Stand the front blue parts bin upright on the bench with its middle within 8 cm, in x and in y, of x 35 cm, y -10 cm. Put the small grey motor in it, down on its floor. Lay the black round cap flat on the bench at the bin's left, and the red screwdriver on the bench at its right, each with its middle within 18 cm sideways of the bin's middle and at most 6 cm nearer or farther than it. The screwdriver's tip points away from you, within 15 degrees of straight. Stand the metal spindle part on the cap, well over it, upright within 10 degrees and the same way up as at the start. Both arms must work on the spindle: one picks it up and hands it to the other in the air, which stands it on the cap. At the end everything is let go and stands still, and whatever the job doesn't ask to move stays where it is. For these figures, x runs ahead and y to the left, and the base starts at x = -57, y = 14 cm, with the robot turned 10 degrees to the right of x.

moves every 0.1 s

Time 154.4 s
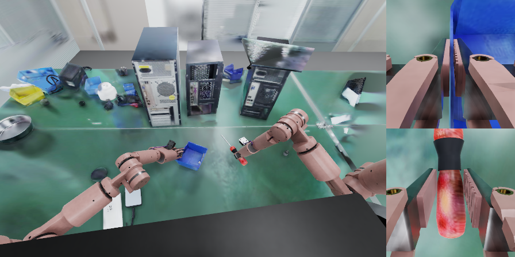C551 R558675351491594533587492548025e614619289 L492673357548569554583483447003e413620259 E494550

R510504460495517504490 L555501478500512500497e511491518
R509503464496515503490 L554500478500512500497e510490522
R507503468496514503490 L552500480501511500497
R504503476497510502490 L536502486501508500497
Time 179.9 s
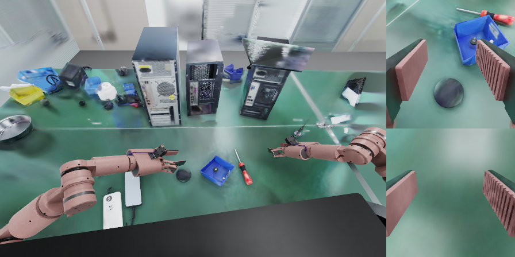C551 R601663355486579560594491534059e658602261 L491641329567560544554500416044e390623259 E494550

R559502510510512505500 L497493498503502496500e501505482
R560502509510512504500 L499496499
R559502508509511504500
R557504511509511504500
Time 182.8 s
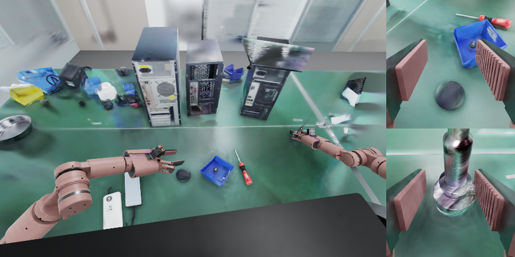C551 R649685396499557582600500501040e662595278 L490640329569557544553501415044e392625252 E494550

R500500500500500500476
R500500500500500500484
R500500500500501500484
R500500500500500500484
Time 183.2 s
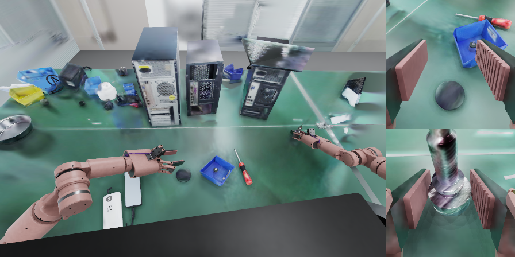C551 R649685396499557582600500501036e661596277 L490640329569557544553501415044e392625252 E494550

hold
hold
hold
hold
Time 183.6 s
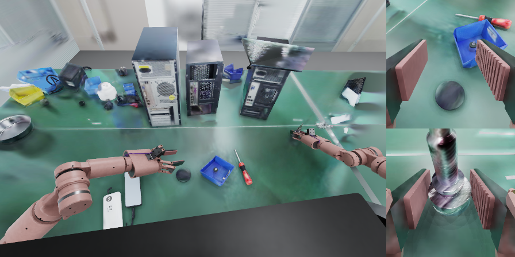C551 R649684396499556583600500502036e662595277 L490640329569557544553501415044e392625252 E494550

hold
hold
R497490500
R495479498
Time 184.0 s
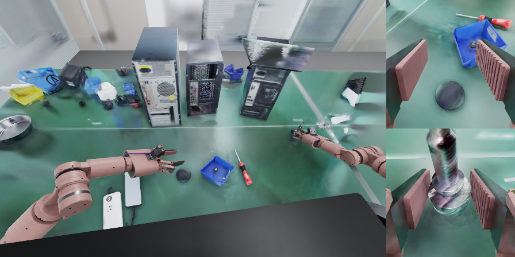C551 R649683396499557582600500501036e662596276 L490640329569557544553501415044e392625252 E494550

R488464495
R481452492500498500490
R465462487501493500490
R450479482501489500490
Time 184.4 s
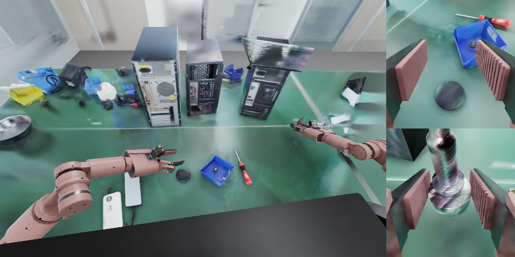C551 R635665391493556582600500509036e662598264 L490640329569557544553501415044e392625252 E494550

R445491480500487500490
R443497479500486500490
R442499478500486500490
R442498479500486500490
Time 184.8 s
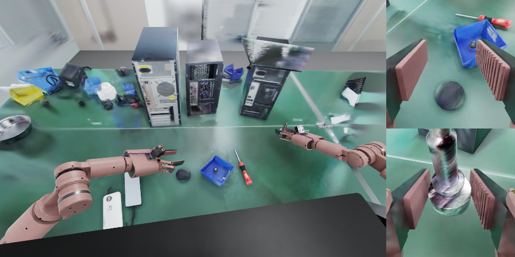C551 R611664381476557579596500529036e663597261 L490640329569557544553501415044e392625252 E494550

R442497480500486500490
R442498480500485500490
R442498480500485500490
R442498479500486500490e492508508
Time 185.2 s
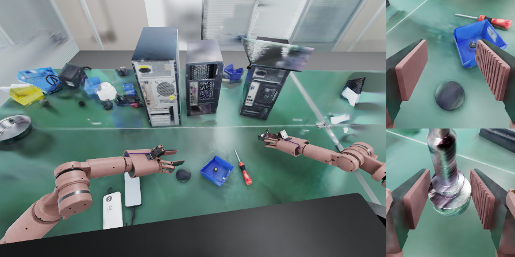C551 R585663371459557572587500550036e662598265 L490640329569557544553501415044e392625252 E494550

R442497480500486500490e490511509
R442497480500486500490
R442497480500486501490
R442497479500486501490
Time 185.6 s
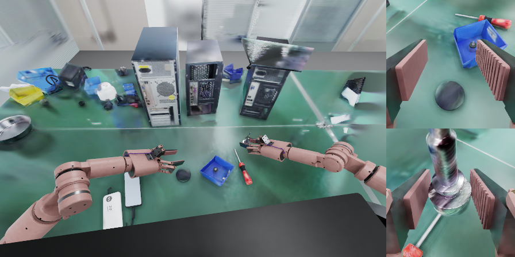C551 R560662361445557561574500568036e657602271 L490640329569557544553501415044e392625252 E494550

R442496480500486500490
R441496480500486500490
R441496480500486501490
R441496481500486501490
